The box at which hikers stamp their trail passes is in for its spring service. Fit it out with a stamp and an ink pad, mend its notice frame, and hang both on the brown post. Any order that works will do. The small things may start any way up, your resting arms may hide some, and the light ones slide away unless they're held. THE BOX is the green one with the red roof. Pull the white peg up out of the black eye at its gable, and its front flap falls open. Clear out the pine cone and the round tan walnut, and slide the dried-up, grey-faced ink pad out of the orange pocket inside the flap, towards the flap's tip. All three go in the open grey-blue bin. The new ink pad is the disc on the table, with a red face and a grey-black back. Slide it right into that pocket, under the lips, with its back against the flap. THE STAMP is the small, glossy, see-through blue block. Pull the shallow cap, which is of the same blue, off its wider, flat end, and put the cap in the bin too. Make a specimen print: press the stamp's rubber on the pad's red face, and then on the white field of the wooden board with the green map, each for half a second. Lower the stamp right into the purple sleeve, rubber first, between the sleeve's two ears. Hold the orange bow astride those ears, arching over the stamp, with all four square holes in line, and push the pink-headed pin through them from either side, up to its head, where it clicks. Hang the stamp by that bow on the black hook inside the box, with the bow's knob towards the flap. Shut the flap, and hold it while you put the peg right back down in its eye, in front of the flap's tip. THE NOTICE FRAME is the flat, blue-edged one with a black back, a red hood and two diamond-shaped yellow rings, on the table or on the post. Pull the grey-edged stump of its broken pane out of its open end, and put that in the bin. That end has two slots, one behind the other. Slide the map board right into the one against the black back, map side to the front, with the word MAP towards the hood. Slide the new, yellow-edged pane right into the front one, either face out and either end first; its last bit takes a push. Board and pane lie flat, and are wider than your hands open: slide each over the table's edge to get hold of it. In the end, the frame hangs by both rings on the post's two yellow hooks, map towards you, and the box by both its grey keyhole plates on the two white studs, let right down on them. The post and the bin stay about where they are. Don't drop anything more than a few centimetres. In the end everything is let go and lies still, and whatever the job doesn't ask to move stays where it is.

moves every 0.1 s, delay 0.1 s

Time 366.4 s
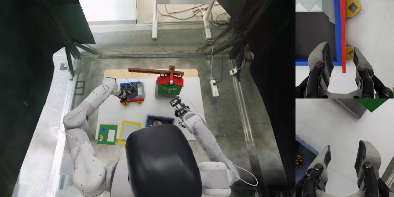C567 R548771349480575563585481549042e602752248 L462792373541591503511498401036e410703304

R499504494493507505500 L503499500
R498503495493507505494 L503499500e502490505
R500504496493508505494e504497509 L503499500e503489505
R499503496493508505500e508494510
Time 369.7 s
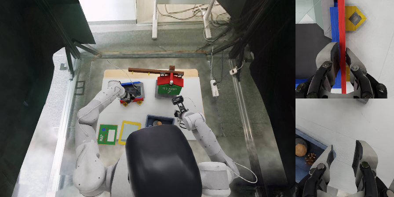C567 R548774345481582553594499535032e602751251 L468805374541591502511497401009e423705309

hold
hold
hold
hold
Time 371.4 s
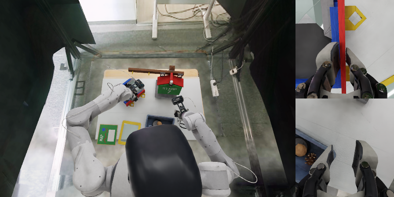C567 R548774345481582553594499535032e602751251 L476795376532592525566498425009e413701306

L514498503500483499492
L514498503500483499492
L514497504501483499492e511513500
L514498504500483499492e512514500
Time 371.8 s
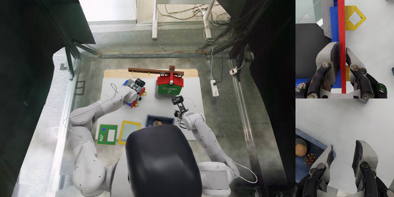C567 R548774345481582553594499535032e602751251 L481795378523591534585498448009e417704307

L515498504500482499492
L513498504501482499492
L513498504501482499492
L512498505500482499492
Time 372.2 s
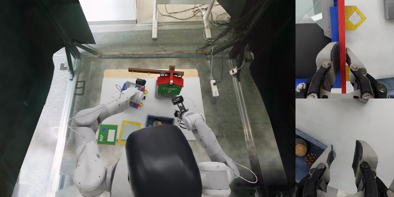C567 R548774345481582553594499535032e602751251 L486795378513591538596498472009e423709307

L513498505501483499492
L512499505501482500492
L512501504500482500492
L512506505501483499492
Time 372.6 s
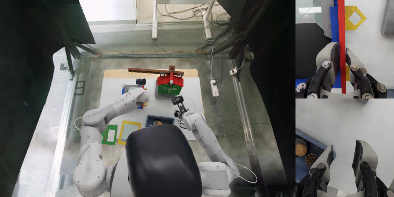C567 R548774345481582553594499535032e602751251 L491795380502591540600498499009e431713308

L511511505501483499492e530517495
L506509502500490499492
L504508501
L499508503
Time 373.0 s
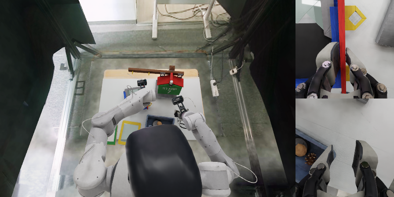C567 R548774345481582553594499535032e602751251 L494799381496591540599497516009e440717306

L501509501
L501507502
L500506503
L500503503
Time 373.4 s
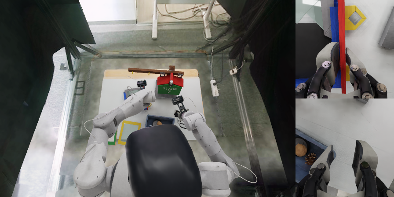C567 R548774345481582553594499535032e602751251 L494803381496591540599497517009e442719305

L500503502
L501504502
L501505502
L501503502
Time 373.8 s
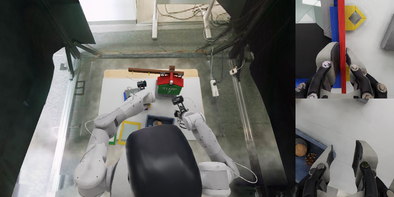C567 R548774345481582553594499535032e602751251 L494805381496591540599497517009e442720305

hold
hold
L500501500500500501516
L500501500500500501516
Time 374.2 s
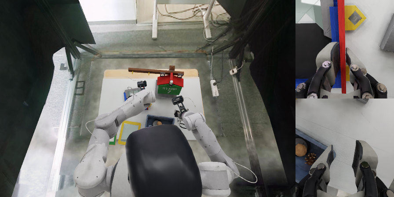C567 R548774345481582553594499535032e602751251 L494805381496591541599497517010e443720305

L500501500500500500512
L498501501
L498501501
L498501501
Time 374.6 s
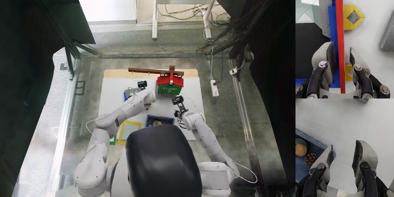C567 R548774345481582553594499535032e603751251 L495805381496591541599497517023e443720305

L498501500
L498501500
L498501501
L498501501
L498501500
L498501500
L498501500
L498501500
L498501500
L498501500
L498487494
L499474488
Re511492507 L504465488501502498500
Re514489508 L506475492501501497500
L494480485500500492500e478528474
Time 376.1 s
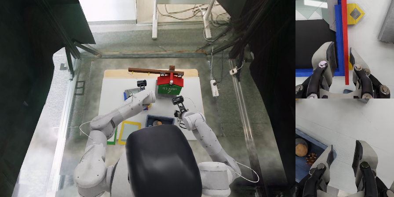C567 R548774345481582553594500535032e605750252 L493797378495591542599499515023e436723302

L486478483501503487500
Re509492507 L479478486503505489500
Re512489508 L479478486503506489500
L478479485503506487500
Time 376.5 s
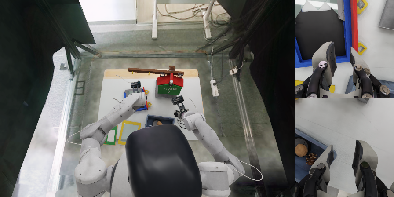C567 R548774345481582553594500535032e608747254 L487789371510590542598484510023e423730292

L476481488503504489500e470512466
R487494507498501499500 L477482488503504490500e476511466
R475489513497503499500e486498539 L479482487502505488500
R466484517498502500500e484495546 L475481488503505489500
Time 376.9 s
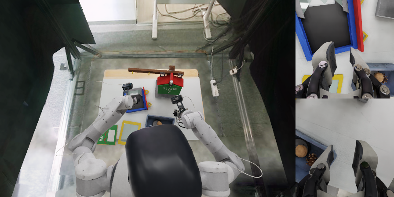C567 R545773347483584552594499533032e607746258 L478781365528586543595468501023e409733280

R480490511 L484487494503502494500
R478496512499501500500 L484488493502502494500
R473502514497503499500e482495532 L483484489502505490500
R465501516497502500500e479491537 L473482490503504490500
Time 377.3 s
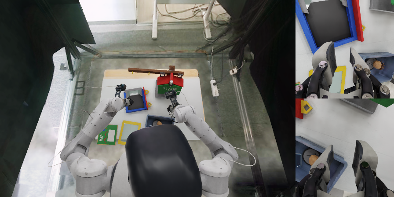C567 R535770352485585550595499530032e601745272 L471776361542580542590456495023e401733271

R479500512 L483488494502502494500
R478501511498501499500 L483488493502502494500
R473504514497502499500e477491527 L482483489503505490500
R466503516497502499500e473488530 L473483489503504490500
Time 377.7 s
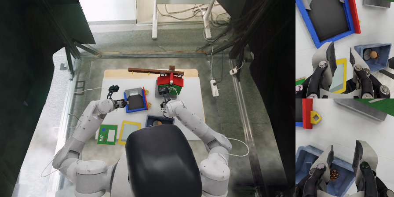C567 R525771358487587547596500527032e594743283 L463770357554573541583445489023e394730262

R480501513 L482489494502502494500e495499484
R477502511498501499500 L482489494502502494500e496499485
R473506514497502499500 L481484489503504490500
R466506515497502499500e468488521 L473484488502504490500
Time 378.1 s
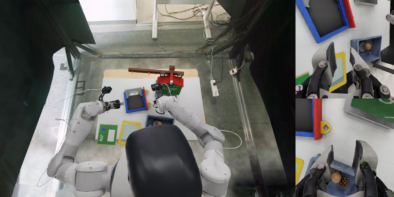C567 R515772364489589545597500524032e584739292 L456764353565565540574436483023e390728255

R479503511e482488516 L481490493501502494500
R481506512499502499500 L481490494502502494505
R475513514498503499500 L480485489503505490505
R471515512497502499500 L474486490502504491500
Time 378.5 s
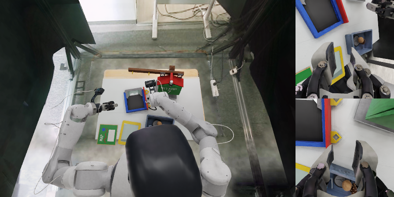C567 R505775370491590542598499521032e574736298 L448758348575555537564427477026e387726249

R481510509 L481490494501502494500
R488512506 L485491495501501495500
R491515505499501500500 L487491494502502495500
R491516502e489498501 L487492495502502496500
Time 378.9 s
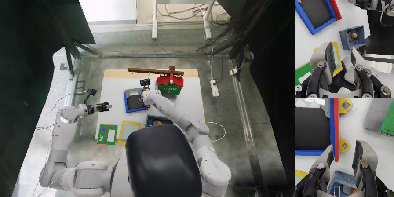C567 R498780374493591541598499519032e564735300 L441754345582546534556421473027e386724246

R492513501e491498501 L490493496501502496500
R495509502 L492494497501501497500e492489499
R494507501499500500500 L493495498501501498500e491486499
R495507500 L494499497500501499500
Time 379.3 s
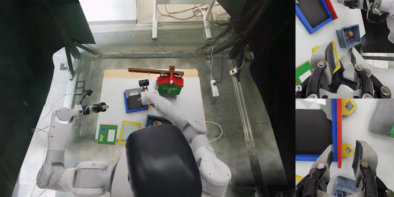C567 R496785375493591540598499519032e562735300 L437751343585541533551419471027e384722245

R495506501 L496499497500501498500
R495506501 L496497497501501498500
R495506500 L495496499501501498500e494490500
R496505499 L496497499e493488501
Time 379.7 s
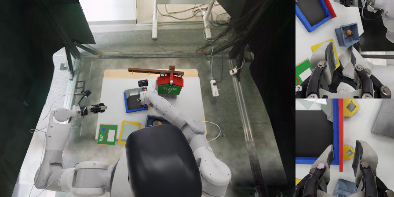C567 R495788376493592540598499518032e559735300 L435750342587538532548418470027e383720245

R497503499 L498500499
R497501499
R498500499
R498500499
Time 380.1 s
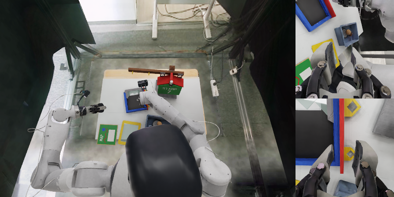C567 R494789376493592539598499518032e558735299 L434749341587538531547417470027e381717245

R498500499
R498500499
R498500499
R498500499
R498500499
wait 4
R498509504499500500494
R497517508499500500494
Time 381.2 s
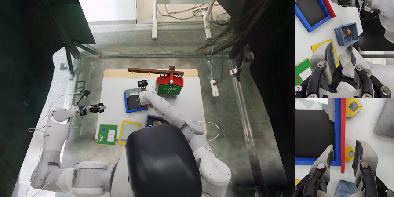C567 R493789377493592539598500519031e557735299 L434749341587538531547417469027e381717245

R499515506
R500513504
R499512504
R499511504
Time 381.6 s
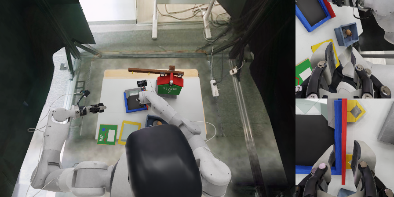C567 R492795379493592539598500519027e553735299 L434749341587538531547417469027e381717245

R500508503
R500506502
R500505503
R500506503
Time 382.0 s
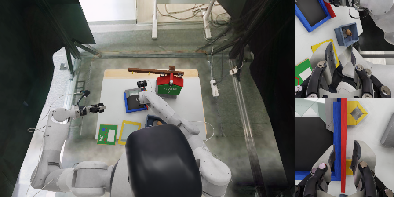C567 R492798380493592539598500519027e551735299 L434749341587538531547417469027e381717245

R500506503
R500505503
R500502503500500500473
R500500502500500500473
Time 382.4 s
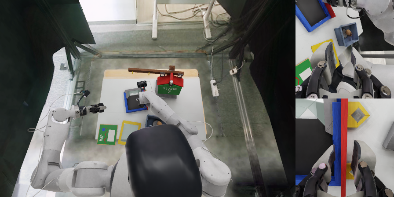C567 R492801381493592538598500519020e549734299 L434749341587538531547417469027e381717245

R500499501500500500486
R500499501500500500492
R500498501500500500492
R500499501500500500492
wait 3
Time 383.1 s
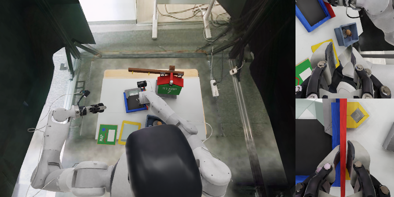C567 R492801381493592538598500519009e549734299 L434749341587538531547417469027e381717245

hold
R500485501
R500471500
R499461502503496499492
R498461500503493498492
R498474500502495499492 Le496492501
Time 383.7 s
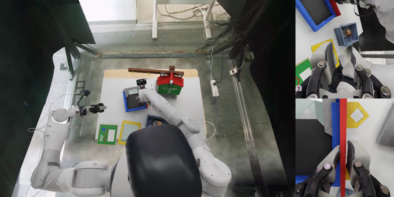C567 R492792381493592537598499520009e552733300 L434749341587538531547417469027e381717245

R497479498503490498492 Le495491501
R498479493503484496492 L499502499
R496476493504481496492
R495476492504481496492
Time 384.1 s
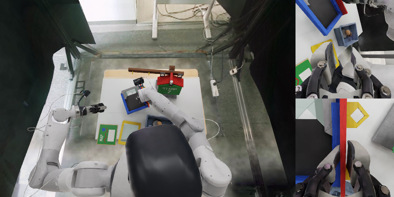C567 R490782378489592539592495539009e557730303 L434749341587538531547417469027e380715245

R496478492504482495492
R496479493504482496492e515487509
R496480493504482497492e516485510 Le497493501
R497479496506482496492 Le496493501
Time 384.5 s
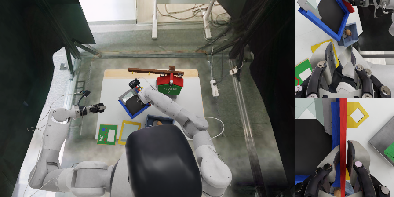C567 R488774374483591538578488562009e563727305 L434749342587538531547417469027e380715245

R496480495506481497492
R495481494505481497492
R496482496505482497492
R495482497505482498492e513483508
